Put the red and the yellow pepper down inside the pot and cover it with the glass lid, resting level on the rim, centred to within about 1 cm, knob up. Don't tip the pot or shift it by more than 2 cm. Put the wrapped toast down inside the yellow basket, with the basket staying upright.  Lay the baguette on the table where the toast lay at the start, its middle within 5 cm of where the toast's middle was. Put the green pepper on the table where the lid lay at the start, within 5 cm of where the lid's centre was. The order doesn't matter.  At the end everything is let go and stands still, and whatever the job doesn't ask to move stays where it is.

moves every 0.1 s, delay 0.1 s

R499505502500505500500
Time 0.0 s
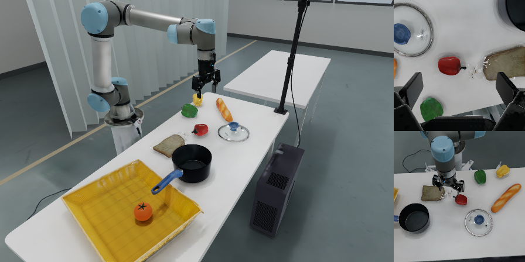C533 R510624515501600500576499564089

R499510504500510500500
R498519509500521500500
R497523513500527500500
R496529517501535501500
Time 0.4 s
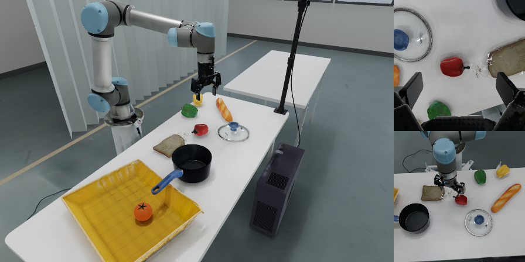C533 R510629517501600500586499551089

R495530518501538501500
R495532518500540500500
R495532518500540500500
R496532518500540500500
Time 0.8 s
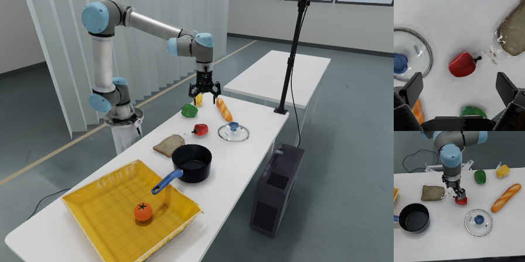C533 R508641524500600500600500506089

R496531518500540501500
R495534519500540501500
R495536519500540501500
R496539517500537500500
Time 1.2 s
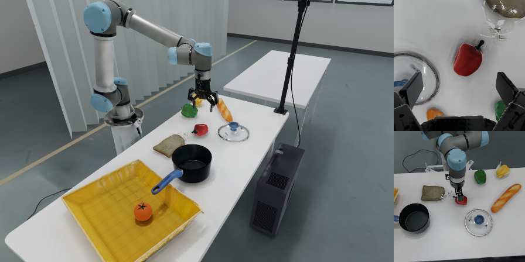C533 R506653531500600500590500457089

R497540516500535500500
R498534510500523500500
R498528507500515500500
R499515502500504500500
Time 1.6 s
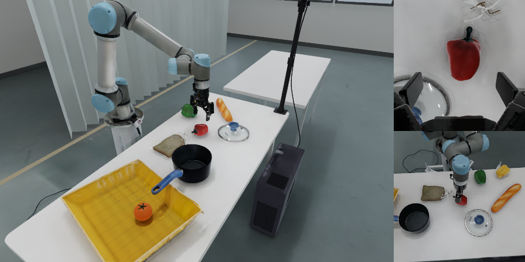C533 R505666536500600501567501426089

R499507501
hold
hold
hold
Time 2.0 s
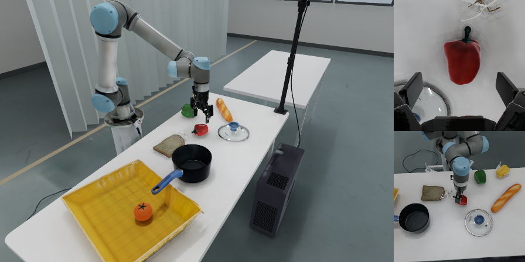C533 R505668536500600500565500424089

R500509501500502500500
R500518501
R500533502500503500500
R500540501
R500534501
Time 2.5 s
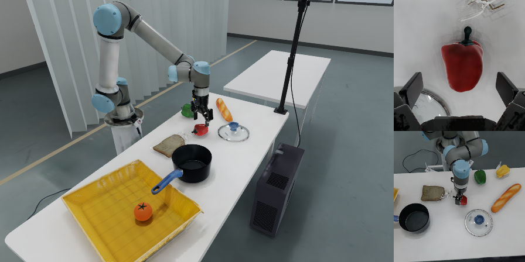C533 R505676536500600500563500423089

R500523501
R500509501
R499505501
hold
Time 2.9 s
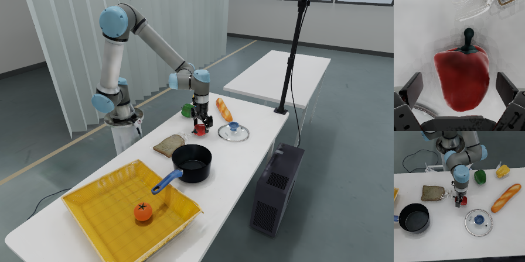C533 R505684536500600501563501422089

hold
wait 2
R500499500500501500460
R500499500500501500460
R500499500500501500460
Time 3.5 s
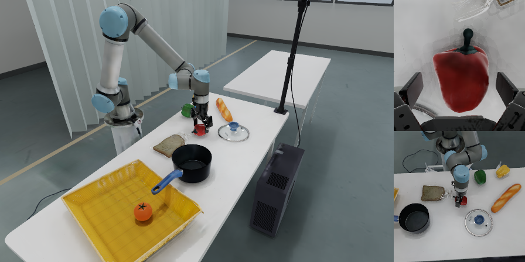C533 R505684537500600501563501422082

R501499500500500500460
R501499500500500500460
R501500500500500500460
R500500500500500500460
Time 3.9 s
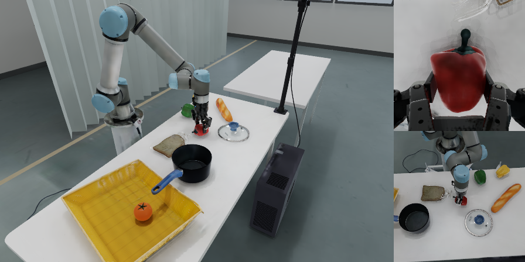C533 R505684537500600501562501422055

R500500500500500500460
R500490499
R500480499
R497461486500495501490
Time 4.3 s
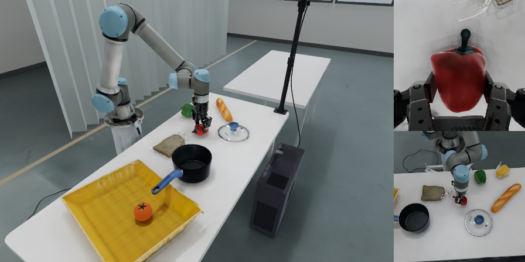C533 R505682537499600501562501422055

R493450473500490503490
R488449451500482505490
R484456440500478506490
R481468430501475506490
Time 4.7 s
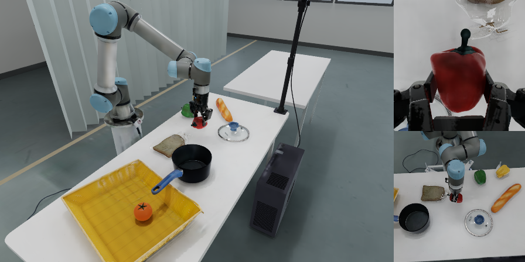C533 R502666525495600500573504432055

R481474428502474507490
R480482426502473507490
R480484425503473508490
R479490425503473508490
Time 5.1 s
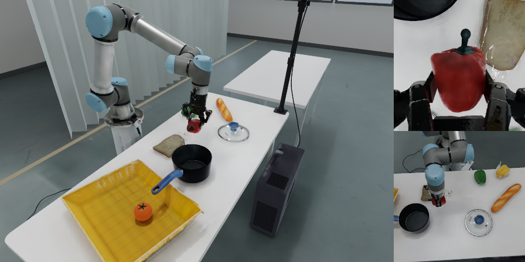C533 R496656499487599499591512460055

R480492424504473508490
R480498427505474507490
R481500430505475507490
R486505448504482506490
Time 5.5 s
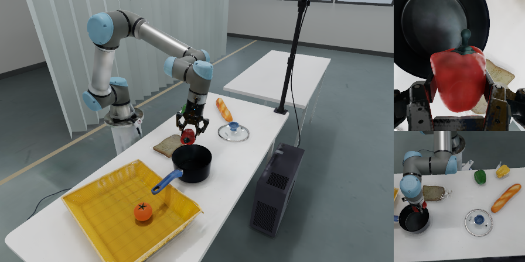C533 R489653472478598498597522493055

R489508463503487504490
R495507484502495502490
R497504492
hold
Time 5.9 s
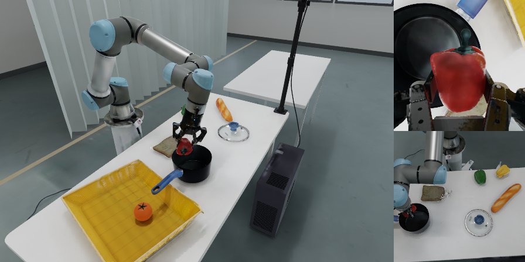C533 R486655460474597498596526508055

hold
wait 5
R499510500
R499520501
R498541502
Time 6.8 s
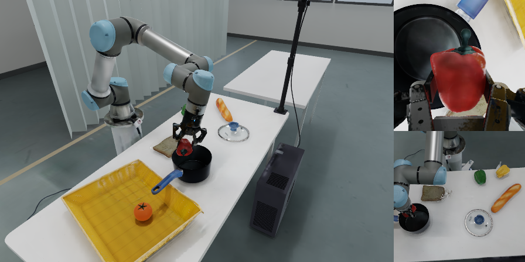C533 R486657460474596498596526508055

R498554502
R498556502
R499548501
R499532500
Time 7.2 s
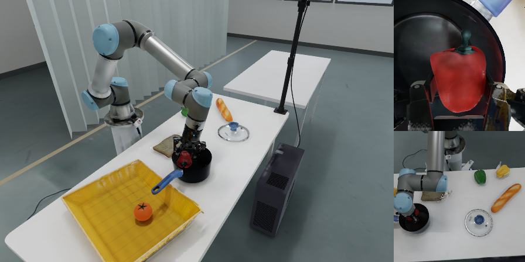C533 R485674460474596498596526508055

R500521500
R500509500
R499504501
hold
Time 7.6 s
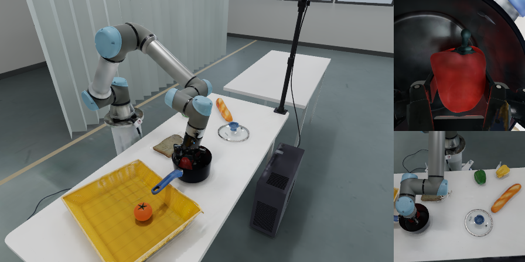C533 R485681460474596498596526508055

hold
hold
hold
R500499500500500500514
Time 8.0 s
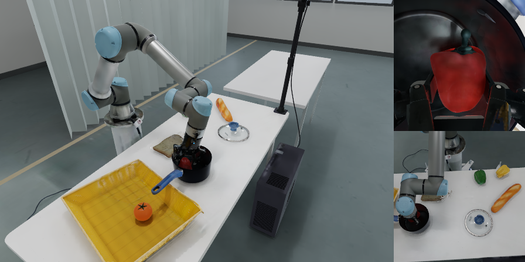C533 R485682460473596498596527508055

R500499500500500500509
R501490500500500500509
R501481500500500500506
R501465500
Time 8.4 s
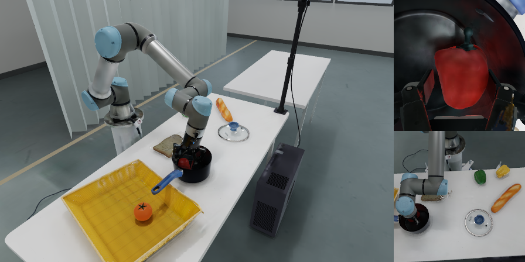C533 R485680460473596498596527508065

R501457500
R502456514
R504462528499500498500
R506472551500500497500
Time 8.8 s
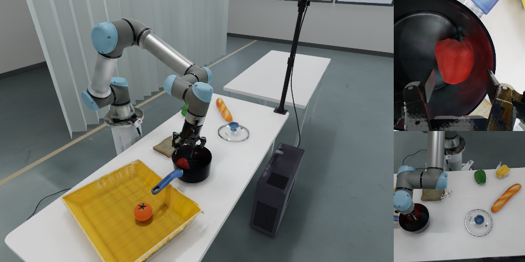C533 R485666463473596498596527508064

R507478563500500497500
R508485572501500497500
R508488573500500497500
R508493573500500496500
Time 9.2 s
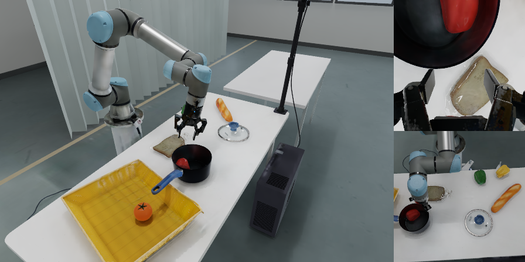C533 R487658485477597498597523508064

R508494573500500497500
R508496573501500497500
R508497574501500497500
R508499574500500496500
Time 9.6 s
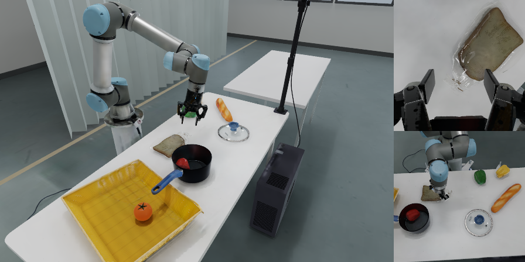C533 R490656511481598499598519508064

R508500574500500496500
R508501573500500497500
R507502574501500497500
R507502574500500497500
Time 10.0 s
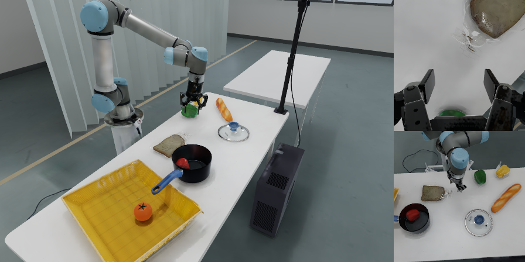C533 R492656538485599499599515508064

R507503574501500496500
R508504573500500497500
R508505573501500497500
R508505574500500497500
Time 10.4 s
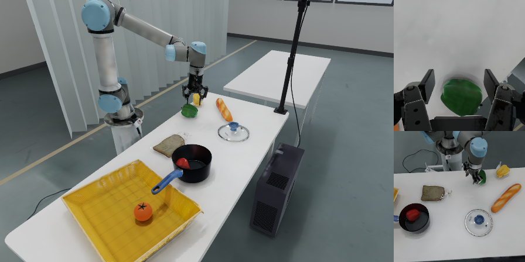C533 R494657565490599499599510508064

R507506574501500497500
R507507574500500497500
R507508573500500497500
R507510573500500497500
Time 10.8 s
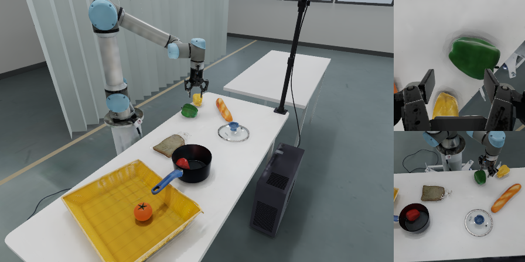C533 R497659591494600500599506509064

R507512572500500497500
R506515568500500497500
R506516563
R504517545500500498500
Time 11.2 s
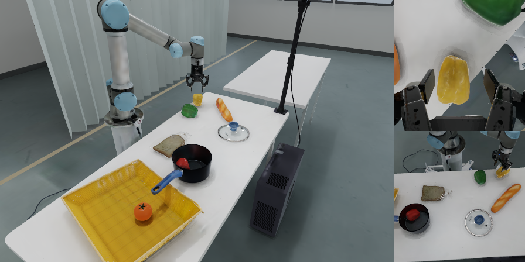C533 R499663617498600500600502509064

R503515531
R501510513
R500505505
hold
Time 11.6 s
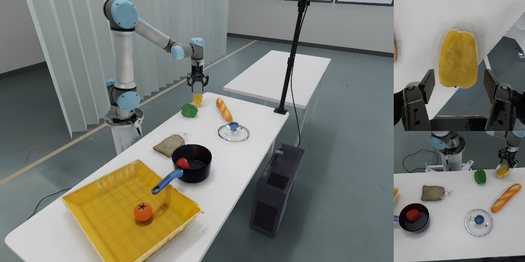C533 R500668627500600500600500509064

hold
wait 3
R500511500500500500525
R500520500500499500525
R500534500500499500525
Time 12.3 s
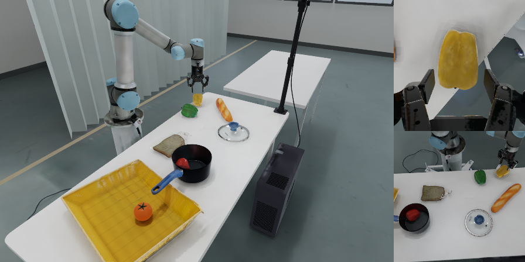C533 R500670627500600500600500509070

R500540500500499500514
R499535500
R499523500
R500509500
